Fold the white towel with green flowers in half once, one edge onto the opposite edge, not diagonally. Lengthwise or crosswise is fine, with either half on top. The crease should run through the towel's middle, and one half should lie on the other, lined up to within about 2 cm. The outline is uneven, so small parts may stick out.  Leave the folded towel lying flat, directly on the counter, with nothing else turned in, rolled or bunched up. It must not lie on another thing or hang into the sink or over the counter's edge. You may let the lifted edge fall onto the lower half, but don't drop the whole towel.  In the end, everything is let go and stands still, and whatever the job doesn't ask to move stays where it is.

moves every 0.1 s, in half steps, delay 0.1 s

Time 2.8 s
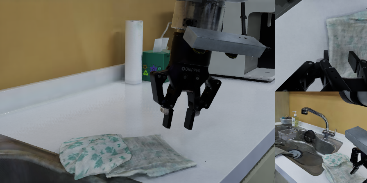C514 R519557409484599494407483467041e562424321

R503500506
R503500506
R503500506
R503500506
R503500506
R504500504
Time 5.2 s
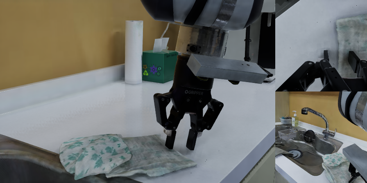C514 R520568410483598494407482467041e555426328

R489516500
R490510501
R492508500
R492508500
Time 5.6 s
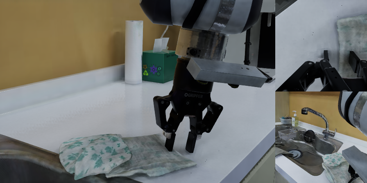C514 R520569410482598495407482467042e555426329

R492508500
R492508500
R492508500
R492508500
R493508499
R496508499
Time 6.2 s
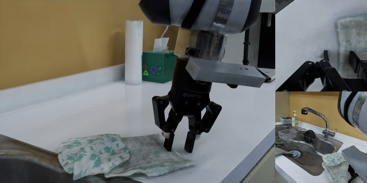C514 R519569410482598495407482467042e554426329

R496508499
R497508500
R497508500
R497508500497502497460
R497506500497502497460
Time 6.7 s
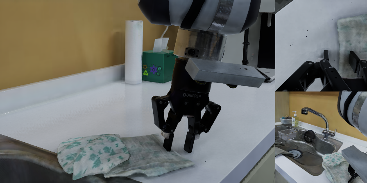C514 R519569410482598495408482467040e554426329

R499506499497502497462
R501500499497502497472
R503502497497502497482
R504504493497502497491
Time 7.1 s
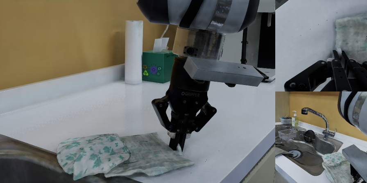C514 R518568411482598495408482466009e554426329

R504502493497502497491
R504502493497502497491
R504502493
R504502493
R504502493
R504502493
R504502493
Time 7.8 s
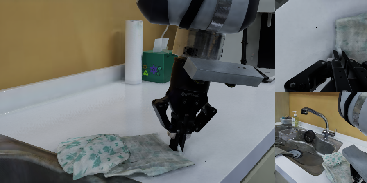C514 R518569411482598495407482467009e554426329

R516490513
R528478531497500494491
R541460552499500490491
R550446569500500489491
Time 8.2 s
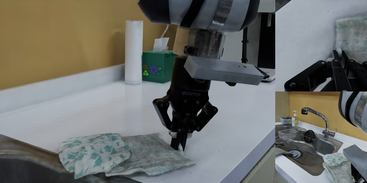C514 R520568412484599495407483467009e554426329

R550426580500502486491
R547414586501502484491
R530398578504502479491
R513388566504502473491
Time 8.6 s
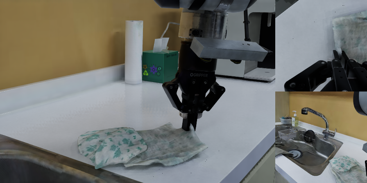C514 R526560422491600495406490467009e555426330

R479388535507504470491
R449388509508504469491
R426404486510504470491
R418418475510504470491
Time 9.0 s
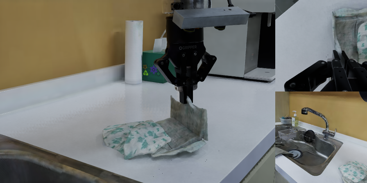C514 R523548427507600498405506468009e555426329

R436436479508504477491
R440452481508504477491
R439464482508504477491
R449470489507504479491
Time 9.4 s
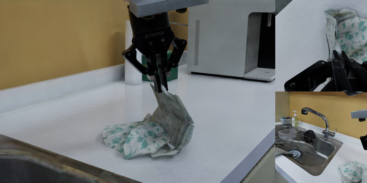C514 R511542423519598502407519469009e552426327

R438482489508502477491
R432492489508504474491
R441494495508504477491
R436504493510504476491
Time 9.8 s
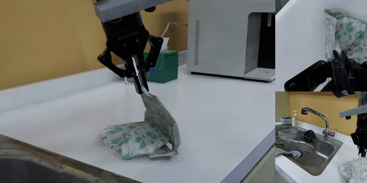C514 R501542419529596505409529471009e547427328

R435510495508504474491
R443506498508502477491
R446510500508502477491
R456510505508502480491
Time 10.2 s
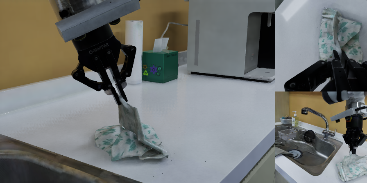C514 R491546415539592508412540472009e538429331

R463508506508502483491
R469504509507502484491
R479494510506502489491
R483492511506502489491
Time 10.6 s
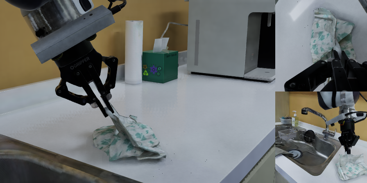C514 R486551414546588510416547474009e531433334

R489490511506502491491
R490490510506502491491
R492490509506502491491
R490490507504502490491
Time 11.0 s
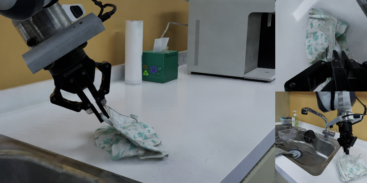C514 R484554414549587511417550475009e527435336

R490492507504502490491
R492488509504502493491
R493484510504502493491
R496478510
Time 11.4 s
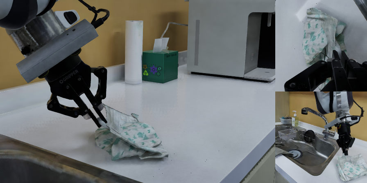C514 R483556413552585512419553476009e525436336

R497474511
R497474511
R499474510
R499474510
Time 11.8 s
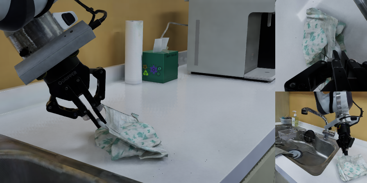C514 R482556413553584512419554476009e524437337

R499476510
R499476510
R499476510
R500476508
R500474508
R499478507
R499480504
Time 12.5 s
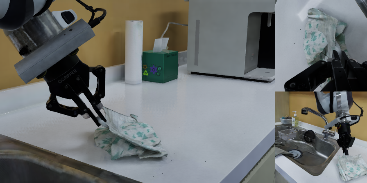C514 R482555414553584512419554476009e524437337

R499482504
R499482504
R499484504
R499484504
R500484503
R500484503
R500484503
R500484503
R500484503
R500486503
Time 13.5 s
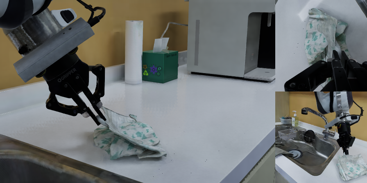C514 R482555414553584512420555477009e524437337

R500488503
R501492501
R501494501
R503496500
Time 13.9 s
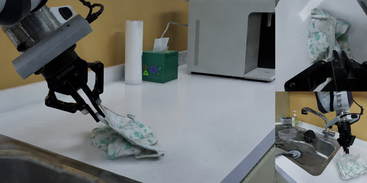C514 R482553415554583513420555477009e524437337

R503498500500500503533
R503498500500500503533
R503498500500500503531
R503498500500500503522
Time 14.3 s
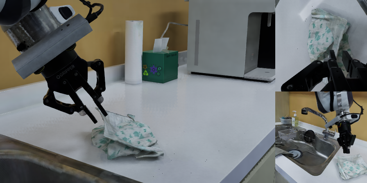C514 R482553415554583513420555477025e524437337

R503498500500500503512
hold
hold
hold
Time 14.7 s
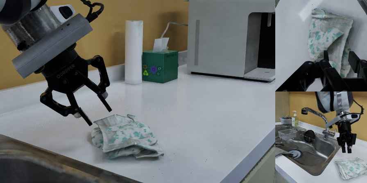C514 R482553415554583513420555477042e524437337

R501502496
R501504496
R501504496
R501504496
R501504496
R493492496497498509500
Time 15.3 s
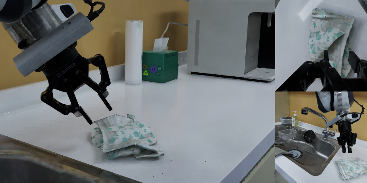C514 R482553415553584513419555478042e525436337

R486480494496498516500
R479458496492498528500
R476442493488498538500
R482430499485498544500
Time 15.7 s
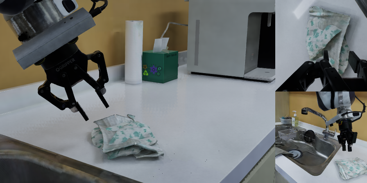C514 R480550415546588513415548477042e528434335

R490426501483498548500
R501428507483498548500
R509434511483498548500
R514446514486498545500
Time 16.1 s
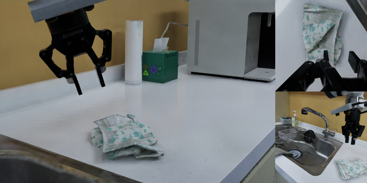C514 R478539417525597507407526474042e538429331

R517454517488498541500
R514468514490496533500
R510478510492496526500
R501492504494496517500
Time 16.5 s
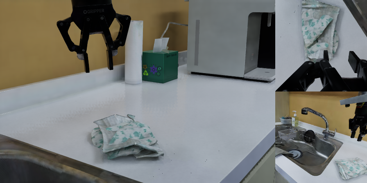C514 R482531421506600502404506474042e546427328

R494500500494498511500
R491504497496498507500
R490504499496498504500
R490504499496498504500
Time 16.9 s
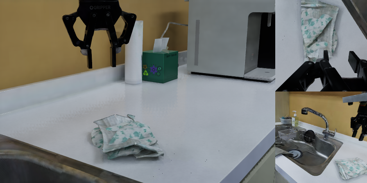C514 R482530421502600502404502473042e548426327

R490504499496498504500
R490504499496498504500
R492504500
R492502500
R493502501
R494502503
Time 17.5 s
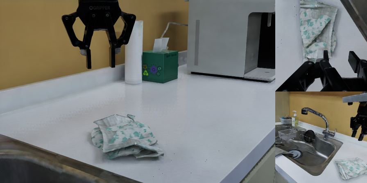C514 R482530421501600501404501473042e548426327

R494502503
R494502503
R494502503
R494502503
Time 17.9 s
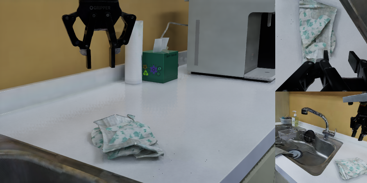C514 R482530421500600500404500473042e548426327

R494502503
R494502503
R494502503
R496502504
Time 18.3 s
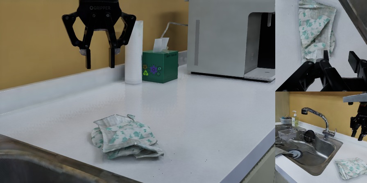C514 R482530420500600500404500472042e548426327

R499500504
R499500504
hold
hold
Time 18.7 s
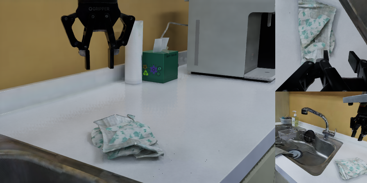C514 R481530421500600500404500472042e548426327

hold
hold
hold
hold
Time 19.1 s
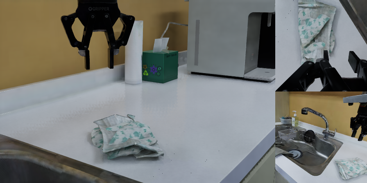C514 R481530421500600500404500472042e548426328

hold
hold
hold
hold
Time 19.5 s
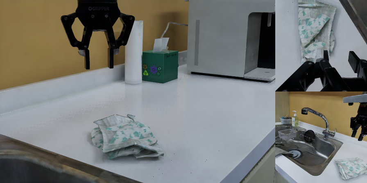C514 R481530421500600500404500472042e548426328

hold
hold
hold
hold
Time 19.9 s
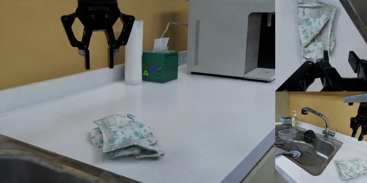C514 R481530421500600500404500472042e548426328

done
